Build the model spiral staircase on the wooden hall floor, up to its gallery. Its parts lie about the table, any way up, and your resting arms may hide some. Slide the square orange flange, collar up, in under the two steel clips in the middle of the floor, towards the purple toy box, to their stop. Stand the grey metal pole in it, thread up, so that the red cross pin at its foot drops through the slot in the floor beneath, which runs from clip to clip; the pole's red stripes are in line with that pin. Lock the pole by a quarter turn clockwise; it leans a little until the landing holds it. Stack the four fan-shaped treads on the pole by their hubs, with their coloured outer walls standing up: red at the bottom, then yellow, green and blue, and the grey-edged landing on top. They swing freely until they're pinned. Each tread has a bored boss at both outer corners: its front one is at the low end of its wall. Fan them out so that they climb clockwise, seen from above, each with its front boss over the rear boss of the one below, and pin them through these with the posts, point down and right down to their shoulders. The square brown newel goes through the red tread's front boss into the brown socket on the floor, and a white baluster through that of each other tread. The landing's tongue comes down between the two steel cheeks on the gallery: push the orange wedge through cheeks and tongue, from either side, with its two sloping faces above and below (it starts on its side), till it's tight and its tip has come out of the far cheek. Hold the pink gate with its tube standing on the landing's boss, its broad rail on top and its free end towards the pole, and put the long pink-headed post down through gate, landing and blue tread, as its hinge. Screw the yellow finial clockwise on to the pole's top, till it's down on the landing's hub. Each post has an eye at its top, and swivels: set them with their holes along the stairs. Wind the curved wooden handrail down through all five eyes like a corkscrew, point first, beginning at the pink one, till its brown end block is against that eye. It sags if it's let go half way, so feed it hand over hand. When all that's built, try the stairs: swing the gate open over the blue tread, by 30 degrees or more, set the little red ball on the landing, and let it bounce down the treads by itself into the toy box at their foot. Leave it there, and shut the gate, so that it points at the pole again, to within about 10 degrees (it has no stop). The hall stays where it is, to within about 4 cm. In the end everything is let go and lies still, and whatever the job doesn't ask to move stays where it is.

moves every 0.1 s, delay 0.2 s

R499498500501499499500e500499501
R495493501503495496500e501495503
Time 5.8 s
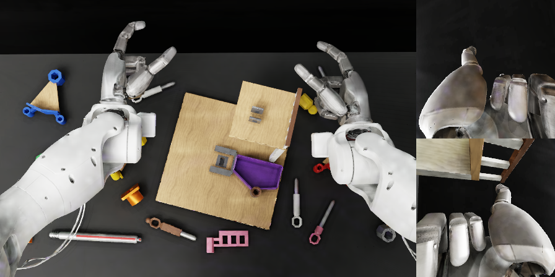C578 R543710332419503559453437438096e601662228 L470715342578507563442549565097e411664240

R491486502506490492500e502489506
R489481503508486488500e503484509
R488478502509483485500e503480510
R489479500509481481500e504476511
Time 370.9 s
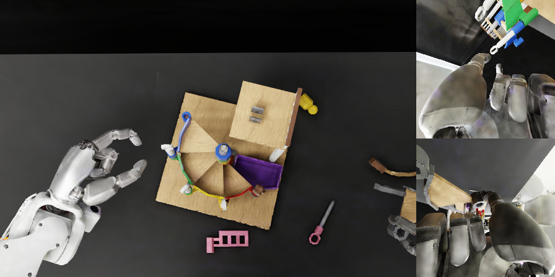C578 R586730254461590518542535416029e626634189 L462704287594520528472500596027e383660200

R458472528502507518490e498509508
R453466529501508521490e498510511
R450460530500508523490e497509513
R450455530499507524490e497509515
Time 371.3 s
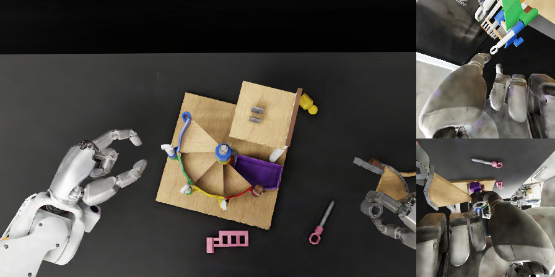C578 R565715267438573527517546413028e625638193 L462704287594520528472500596027e383660200

R450452527498506525490e496508517
R451450524496505525490e495507519
R452448521494504525490e495505520
R454450516492503524490e494503521
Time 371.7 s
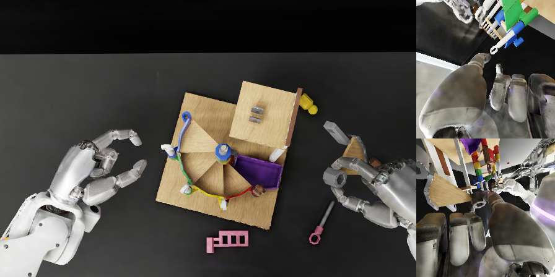C578 R546697278419550531494545411028e624641199 L462704287594520528472500596027e383660200

R456452511490501522490e494501522
R459455507489499521490e493499522
R461460502488498519490e493497522
R463464498487497517490e493495522
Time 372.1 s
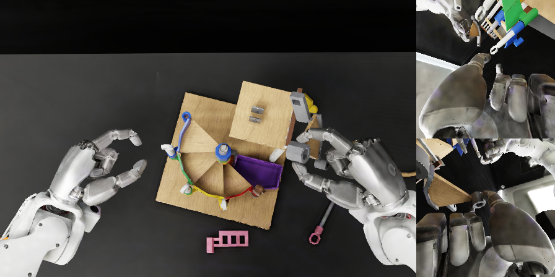C578 R525674283406521526478521405028e621641210 L462704287594520528472500596027e383660200

R467469495487497514490e493493520
R470475493487496511490e493492518
R474480491488496509490e493491517
R477484490489496507490e494491515
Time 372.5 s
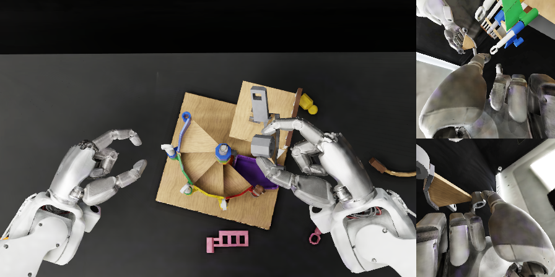C578 R513663281402507520480499402028e618639217 L462704287594520528472500596027e383660200

R481487491490496505490e494492512
R485491491492497504490e495493509
R489494493495498503490e496495507
R494497496497498501490e498497504
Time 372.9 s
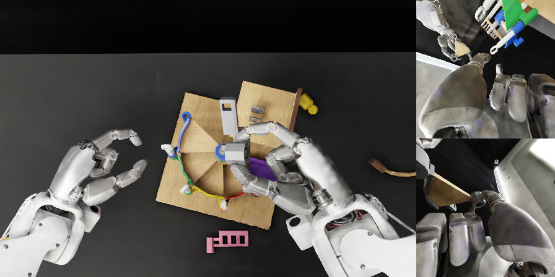C578 R505658278401501514486482403028e616636222 L462704287594520528472500596027e383660200

R498499498e500499501
hold
hold
hold
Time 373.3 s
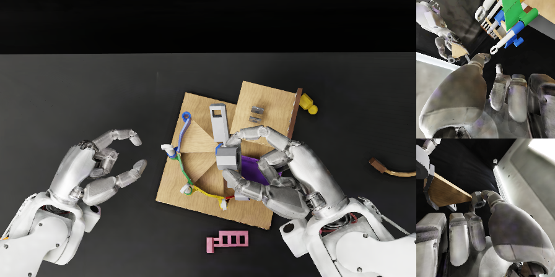C578 R503657276401500513488479403028e615635224 L462704287594520528472500596027e382659199

hold
L496493500
L491487500
L488484499
L487483499
L493491500
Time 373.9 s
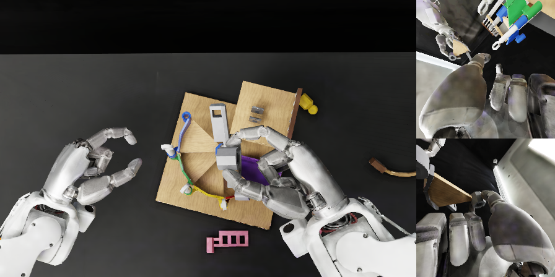C578 R503657276401500512488480403028e615635224 L459698287594520528472500596027e381656199

L499498500
hold
hold
hold
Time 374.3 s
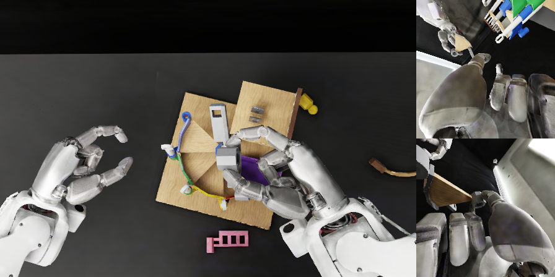C578 R503657276401500512488480403028e615635223 L457697287594520528472500596027e380653198

L501499501499499498500e500501500
L505497506494498494500e502505502
L511494510487497488500e504509503
L517492512482497483500e505512505
L523491511478498480500e507515506
L528487509476501477500e508516507
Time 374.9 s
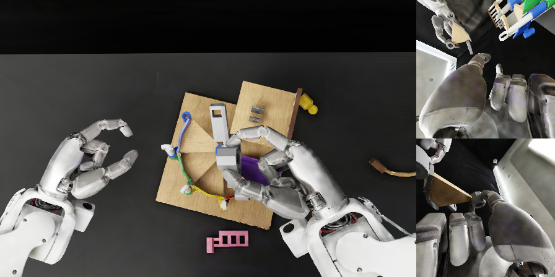C578 R503657276401500512488480403028e615635223 L462695291595509529470522593027e381657199

L533485504475504475500e509517508
L537480499476507475500e510517507
L537477494478510476500e510516507
L534476491481511478500e509514506
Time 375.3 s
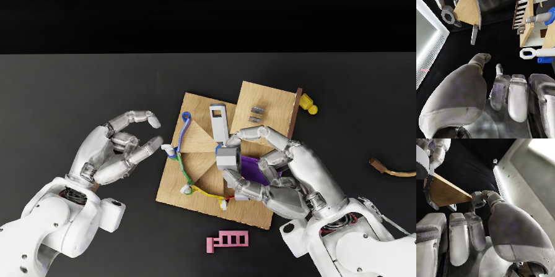C578 R503657276401500512488480403028e615635223 L476688292595484525491564576027e385663202

L529476489485511482500e508512505
L522479490489509487500e506509504
L512487494494505492500e504505502
L504496498498502497500e502502501
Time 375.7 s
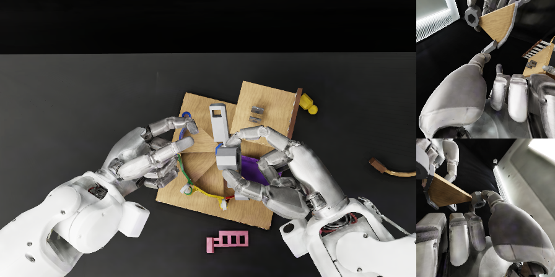C578 R503657276401500512488480403028e615635223 L489679288591463517521579558027e388668204

hold
hold
hold
hold
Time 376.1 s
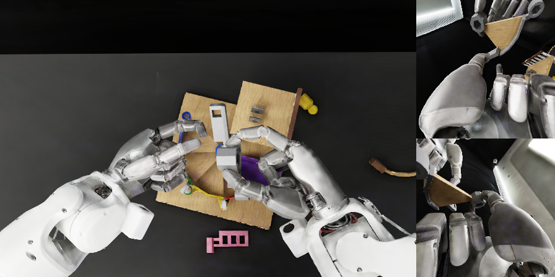C578 R503657276401500512488480403028e615635223 L490678287591461516524579556027e389669205

L504498501500499500508
L507496501499498500508
L507496501
L506497501
L505498501500499500500
L505498501
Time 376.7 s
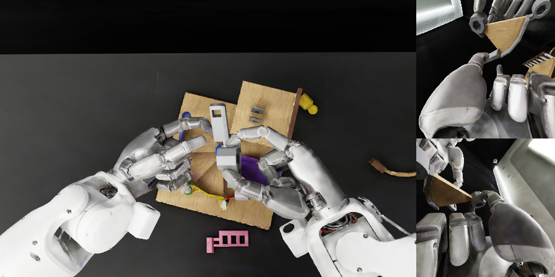C578 R503657276401500512488480403028e615635223 L493676288590461518523580556033e390671206

L505498500
L505498500
L504498501
L503498501
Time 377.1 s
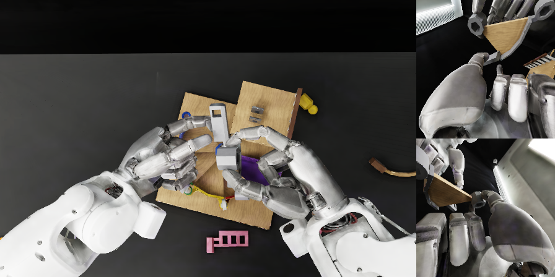C578 R503657276401500512488480403028e615635223 L495675288590461519523580556033e391672206

L503499500
L504499500
L504499500
L502499500500499500500
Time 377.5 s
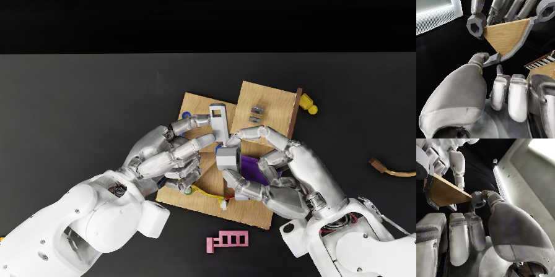C578 R503657276401500512488480403028e615635223 L496675289590461519523580556033e392672207

L502499501
L503498501
L503498500
L503499500
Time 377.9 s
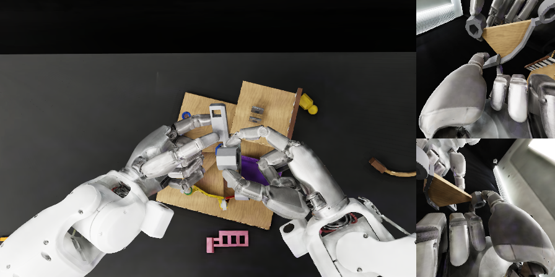C578 R503657276401500512488480403028e615635223 L497674289590461519523580556033e393673208

L504499501
L503499501
L501500500500500500465
L500501500500500500465
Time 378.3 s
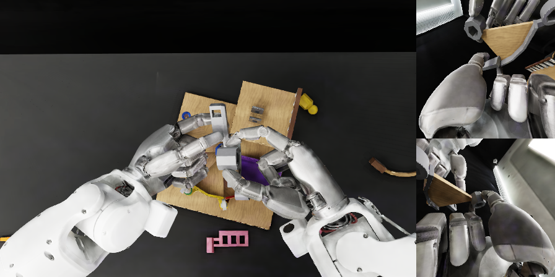C578 R503657276401500512488480403028e615635224 L499673289590461519523580556033e394674208

L500500500500500500493
L500500500500500500493
L500500500500500500493
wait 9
R500500501500501500514
hold
R501500500500500500517
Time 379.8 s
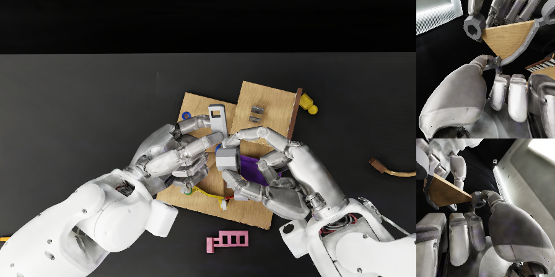C578 R503657276401500513487480403032e616635223 L499673289590461520523580556010e394674209

R501500498500499500509
R501500499500499500514e503508493
R501500499500499500512e503510493
R505503498499500500506
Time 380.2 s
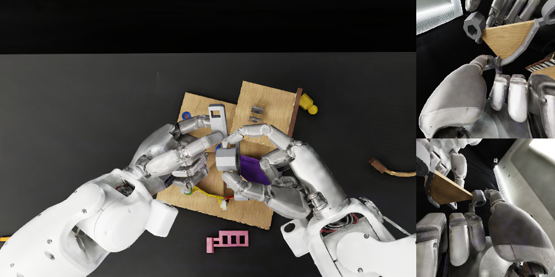C578 R504656277401500513487481403048e616635222 L499673289590461519523580556010e394674209

R508501497
R509499497
R509498498
R509498498
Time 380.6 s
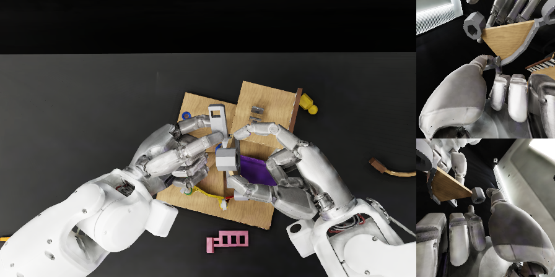C578 R507657276401500514487480403053e618636219 L499673289590461519523580556010e394674209

R508499498
R507499498e505503488
R506498498e505504488
R506501497
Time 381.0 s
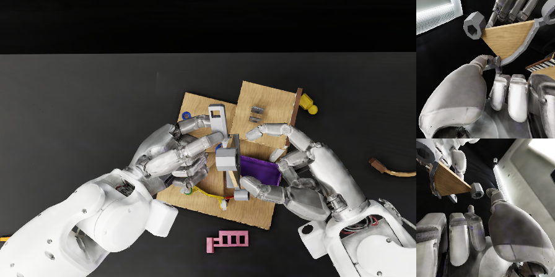C578 R511656276401500513487481403053e620636214 L499673289590461519523580556010e394674209

R505500498
R503500498
R506491498
R510483497
